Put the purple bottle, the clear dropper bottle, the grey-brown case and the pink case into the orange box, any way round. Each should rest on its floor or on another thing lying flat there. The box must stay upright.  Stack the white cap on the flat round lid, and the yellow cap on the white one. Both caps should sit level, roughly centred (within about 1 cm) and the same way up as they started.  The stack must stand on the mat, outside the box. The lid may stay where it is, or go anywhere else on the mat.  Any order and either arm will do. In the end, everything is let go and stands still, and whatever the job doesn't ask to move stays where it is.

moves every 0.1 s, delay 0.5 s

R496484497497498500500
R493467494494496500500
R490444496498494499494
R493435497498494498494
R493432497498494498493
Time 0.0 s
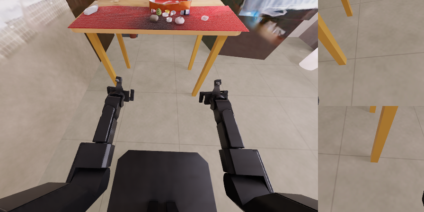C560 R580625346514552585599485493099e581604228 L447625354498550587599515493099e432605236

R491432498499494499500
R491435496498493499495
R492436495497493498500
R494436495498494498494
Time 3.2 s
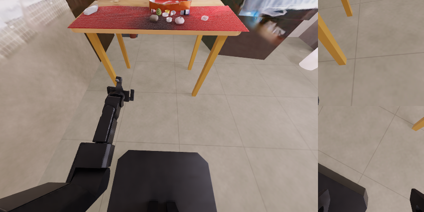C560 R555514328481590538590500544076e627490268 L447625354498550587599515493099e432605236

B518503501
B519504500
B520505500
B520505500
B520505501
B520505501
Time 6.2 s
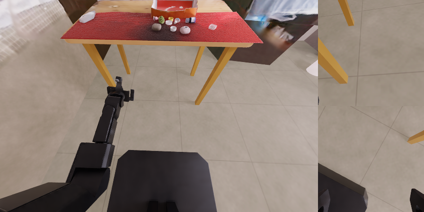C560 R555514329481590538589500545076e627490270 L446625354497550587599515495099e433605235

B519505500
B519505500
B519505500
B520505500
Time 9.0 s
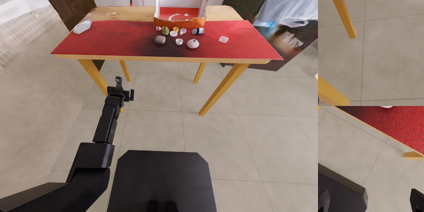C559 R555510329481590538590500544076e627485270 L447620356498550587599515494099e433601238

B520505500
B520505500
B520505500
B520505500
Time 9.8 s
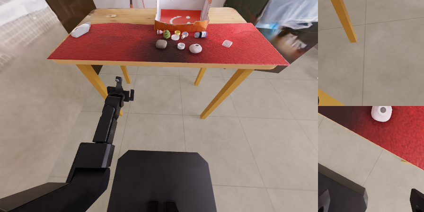C560 R553515331480590538589500545076e626491273 L444625355497550587599515495099e432606237

B520505500
B520505500
B520505500
B520505500
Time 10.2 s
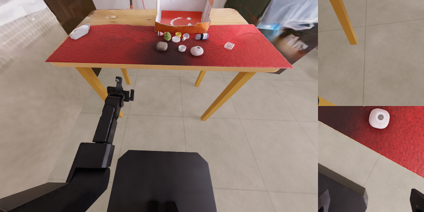C560 R551515334480590538589500546076e624491277 L442625359497550587599515496099e430606240

B520505500
B520505500
B520504500
B520504500
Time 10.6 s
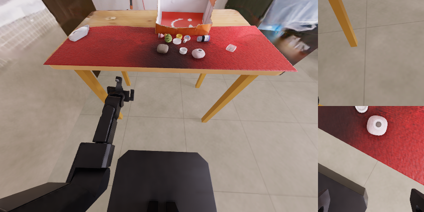C559 R555513331481590538590500544076e627489272 L446624357498550587599515494099e432604239

B520504500
B519505500
B519505500
B519505500
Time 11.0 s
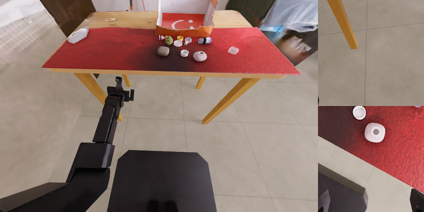C559 R551513330481590538590500544076e623489271 L442623355498550587599515494099e429604237

B520505500
B520505500
B520505500
B520504500
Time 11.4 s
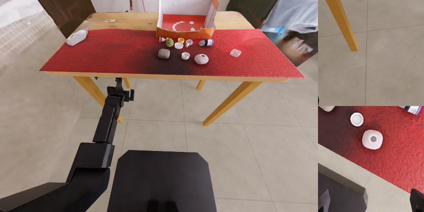C560 R552514332480590538589500545076e625490274 L443625357497550587599515495099e431605238

B520504500
B520504500
B520505500
B520505500
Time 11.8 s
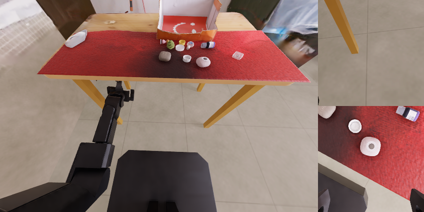C560 R557516329480590538589500546076e630492272 L448626352496550587599515497099e437607233

B519505500
B519505500
B519505500
B520505500
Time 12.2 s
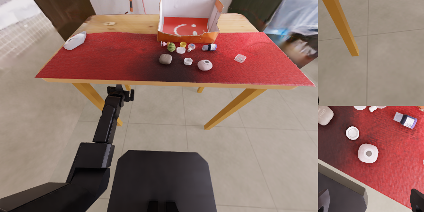C560 R556517328480590538589500545076e629493270 L447628352497550587599515495099e435608234

B520504500
B520504500
B520504500
B520505500
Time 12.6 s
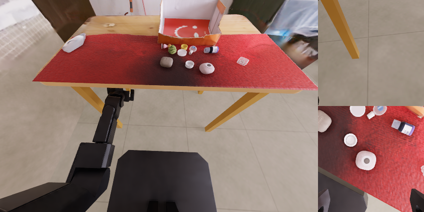C560 R559518329481590538590500544076e631494270 L451629355498550587599515494099e437609237

B520505500
B520505500
B515504500
B510503500
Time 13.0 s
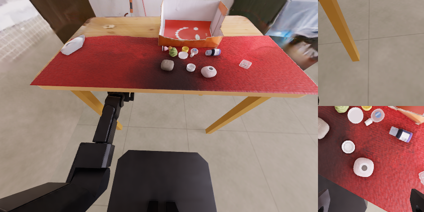C560 R552514329481590538589500545076e624490271 L443625354497550587599515495099e430605236

B505502500
hold
hold
hold
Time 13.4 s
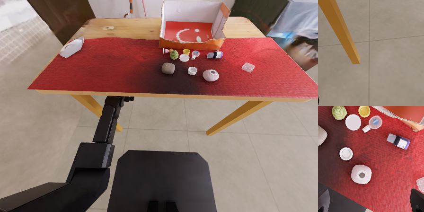C561 R554516329480590538589500545076e627492271 L445627353497550587599515495099e433607235

R500513497498501499500
R499526494496503498500
R497537490495503497500
R495541488495502497500e497497503
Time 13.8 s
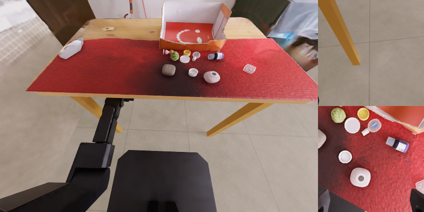C560 R554514331481590538589500545076e626490272 L445624355497550587599515495099e432605237

R494539487495502497500e495493503
R498535486495503495500
R495531487496502497500
R492535487495501497500
R493540486494501497500e491502512
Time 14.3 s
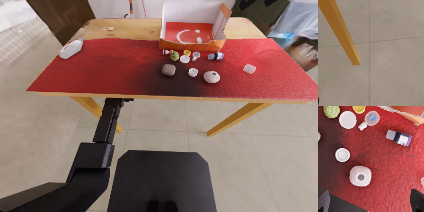C560 R554523330483592535592502539076e626491274 L445624355497550587599515495099e432605237

R494539487495501497500e490501512
R497523489496500497500
R495518491497500498500
R496523491496501499500
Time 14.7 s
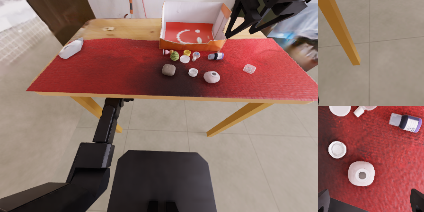C560 R553535327488594531595501531076e624490276 L445624355497550587599515495099e432605237

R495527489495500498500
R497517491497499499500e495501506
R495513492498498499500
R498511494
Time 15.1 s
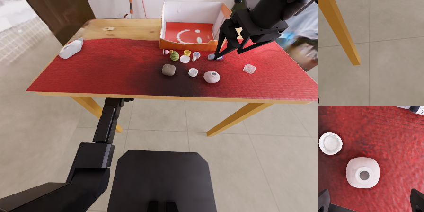C560 R552546325492596527596500527076e622492279 L445624355497550587599515495099e432605237

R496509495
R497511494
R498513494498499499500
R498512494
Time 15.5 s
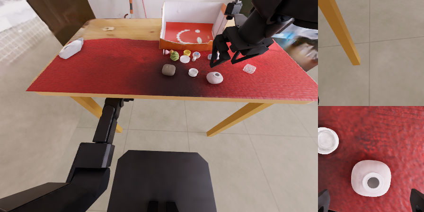C560 R551554323493597523597501524076e620494282 L445624355497550587599515495099e432605237

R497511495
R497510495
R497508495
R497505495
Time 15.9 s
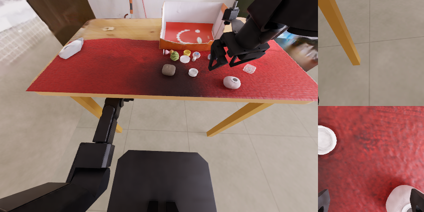C560 R551557322494597523597500524076e620495283 L445624355497550587599515495099e432605237

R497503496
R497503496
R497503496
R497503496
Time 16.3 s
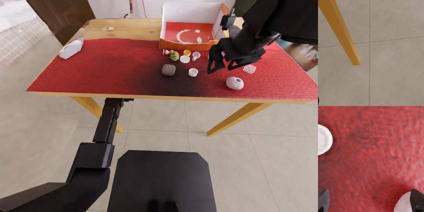C560 R551560322495597522597500523076e619496284 L445624355497550587599515495099e432605237

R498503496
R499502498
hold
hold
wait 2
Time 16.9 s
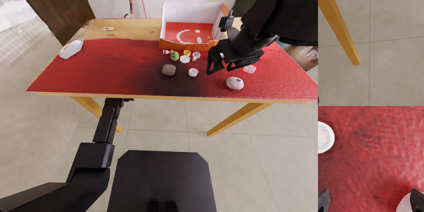C560 R551560321494597522597500525076e619497284 L445624355497550587599515495099e432605237

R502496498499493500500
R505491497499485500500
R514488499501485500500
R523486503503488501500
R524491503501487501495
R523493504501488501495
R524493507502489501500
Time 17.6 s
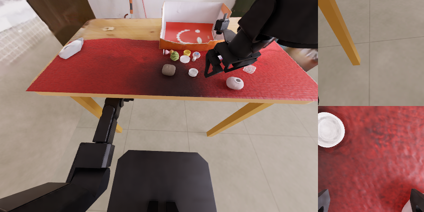C560 R548561319492598519593501536076e620497283 L445624355497550587599515495099e432605237

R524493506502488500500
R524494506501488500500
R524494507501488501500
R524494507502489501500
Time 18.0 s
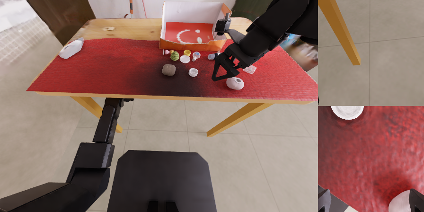C560 R552559316486598516579501561073e626495275 L445624355497550587599515495099e432605237

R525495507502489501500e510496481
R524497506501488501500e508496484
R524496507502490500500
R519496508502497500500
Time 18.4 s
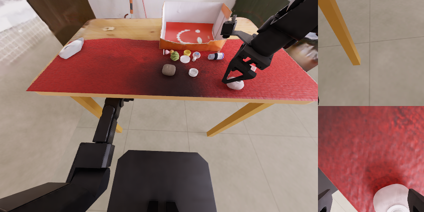C560 R557558314482598511560502580071e631496268 L445624355497550587599515495099e432605237

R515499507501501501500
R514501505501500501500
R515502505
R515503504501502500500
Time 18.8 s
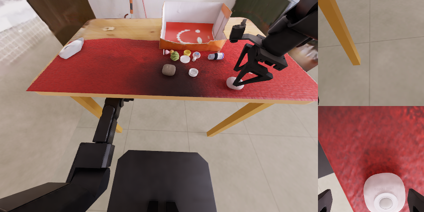C560 R562559313480598506537502593071e633496264 L445624355497550587599515495099e432605237

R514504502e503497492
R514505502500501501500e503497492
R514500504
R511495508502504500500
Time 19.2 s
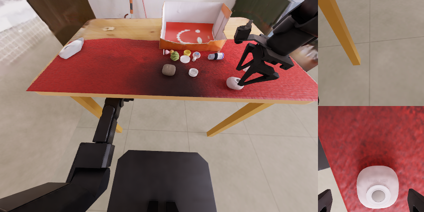C560 R565559314479598506531501595071e634496262 L445624355497550587599515495099e432605237

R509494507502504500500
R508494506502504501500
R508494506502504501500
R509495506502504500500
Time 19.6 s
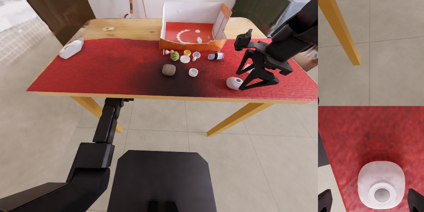C560 R567562312479598504527502596071e635496262 L445624355497550587599515495099e432605237

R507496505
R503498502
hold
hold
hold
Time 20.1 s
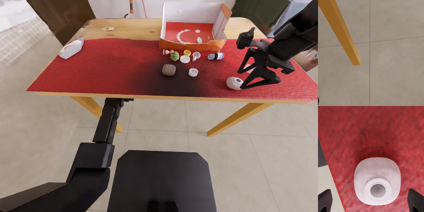C560 R568561313479598505529501596071e635496261 L445624355497550587599515495099e432605237

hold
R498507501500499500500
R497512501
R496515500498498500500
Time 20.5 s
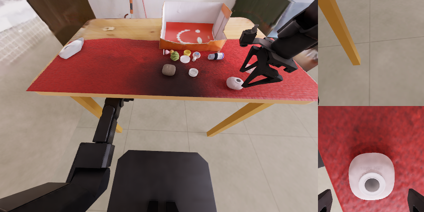C560 R570561314479597506531500595071e635496260 L445624355497550587599515495099e432605237

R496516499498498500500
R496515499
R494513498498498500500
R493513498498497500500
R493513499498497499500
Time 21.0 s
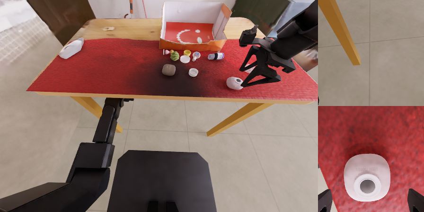C560 R570562315479597509531498595071e635496260 L445624355497550587599515495099e432605237

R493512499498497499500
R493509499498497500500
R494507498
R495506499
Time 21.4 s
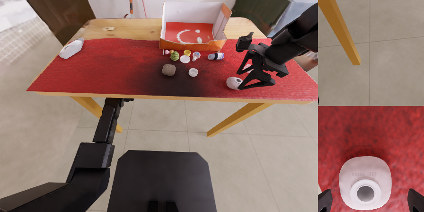C560 R570565315478597509530498595071e635497261 L445624355497550587599515495099e432605237

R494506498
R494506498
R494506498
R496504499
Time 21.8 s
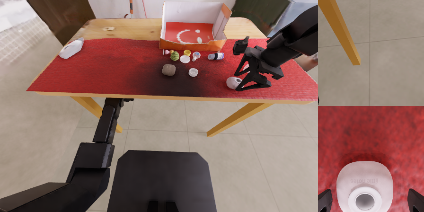C560 R569567315478597508529498596071e635498262 L445624355497550587599515495099e432605237

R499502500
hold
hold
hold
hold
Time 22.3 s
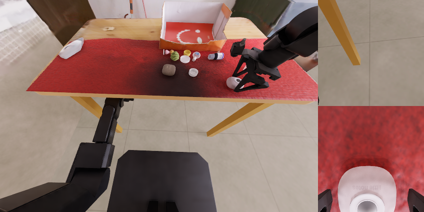C560 R568568315478597507528500596071e634498263 L445624355497550587599515495099e432605237

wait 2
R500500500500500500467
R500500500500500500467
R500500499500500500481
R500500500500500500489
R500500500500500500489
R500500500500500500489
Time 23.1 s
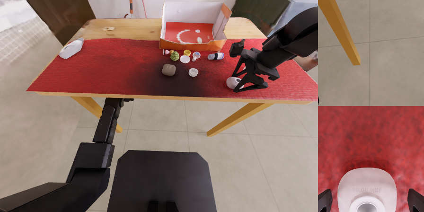C560 R568569315478597506528500596064e634498264 L445624355497550587599515495099e432605237

R500481500
R499462500
R496449512503508500490
R494449521504515500490
R490464527504514500490
R488476533504513501490
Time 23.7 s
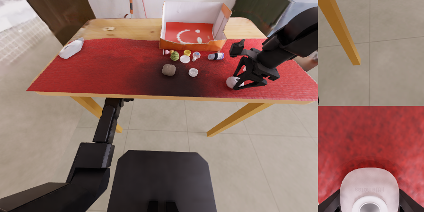C560 R568569314478597505527501596050e634498263 L445624355497550587599515495099e432605237

R488486535502514501490
R489489537502514500490
R488491537502514500490
R488493537502514501490
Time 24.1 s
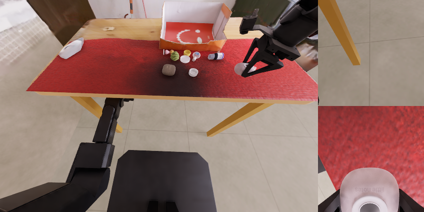C560 R567554318480598507541502591050e633493263 L445624355497550587599515495099e432605237

R488495536501514501490
R489497535500514501490e476492522
R488496536501514501490e474492522
R491496536501515499490
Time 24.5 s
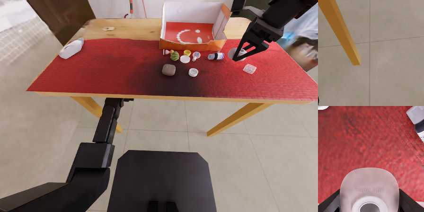C560 R564551332483598512559500581050e627489271 L445624355497550587599515495099e432605237

R490495537501515501490
R489497536501514501490
R490499536500515501490
R489497536500515501490
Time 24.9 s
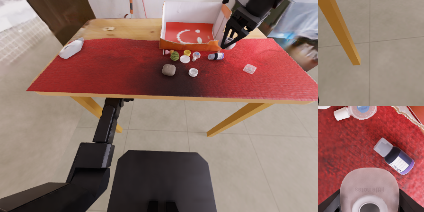C560 R559550346485598515574501567050e618487281 L445624355497550587599515495099e432605237

R489496537501515501490
R488496537501515501490
R489503535501514501490
R490509533501514501490
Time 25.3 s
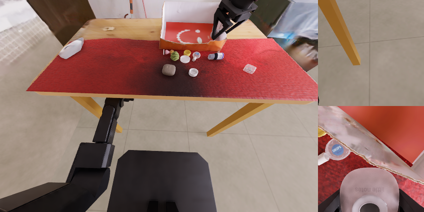C560 R556550360490598519587500550050e608486290 L445624356497550587599515495099e432605237

R495519520500509502490
R498521510500503502490
R501519503
R500509502
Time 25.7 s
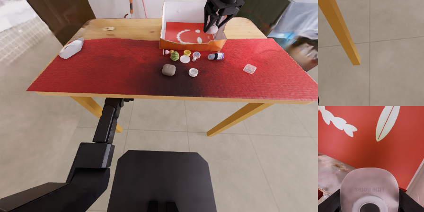C560 R552551374494598521595499531050e596487298 L445624356497550587599515495099e432605237

R499506501
R498507501
R498510500
R499509500
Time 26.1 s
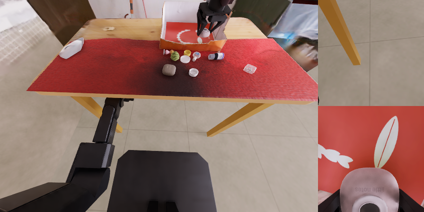C560 R550559380496598521598499522050e589492304 L445624356497550587599515495099e432605237

R499506501
R499504501
R499505501
R499506500
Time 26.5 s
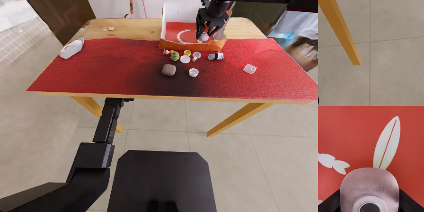C560 R550563381495598521598500522050e589494304 L445624356497550587599515495099e432605237

R499503501
hold
R499498501
hold
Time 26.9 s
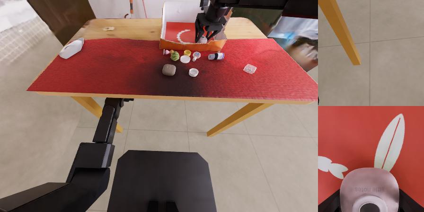C560 R550566381495598521598500521050e589496305 L445624356497550587599515495099e432605237

hold
hold
R500498500500500500515
R500498500500500500515
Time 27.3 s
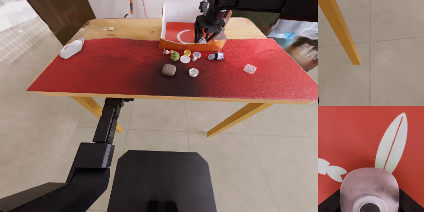C560 R550567381495598521598500521050e588497305 L445624356497550587599515495099e432605237

R500493500501500500511
R500488498
R501478496
R501468494
R499461490501494501500
R499460485500490501500
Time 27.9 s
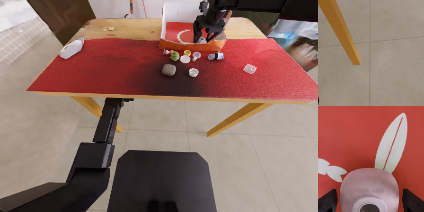C560 R550567381495598521598500521062e588497305 L445624356497550587599515495099e432605237

R495471479501487501500
R488481474501485502500
R482493468500483501500
R481495469500483501500
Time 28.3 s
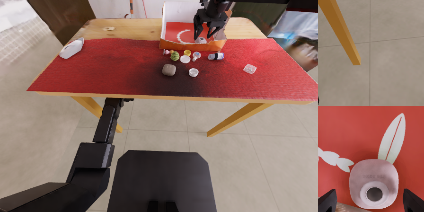C560 R549560379496598521597499524062e589493304 L445624356497550587599515495099e432605237

R481495470500483501505
R482494471501483501505
R483494471501483501505
R483494470501484501500
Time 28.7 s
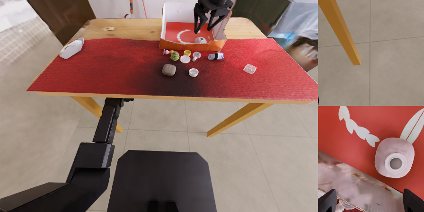C560 R544552371491598519591500542062e593487300 L445624356497550587599515495099e432605237

R482494471501484501500
R482494470500483500500
R482494471501483500500
R479494471501483501500
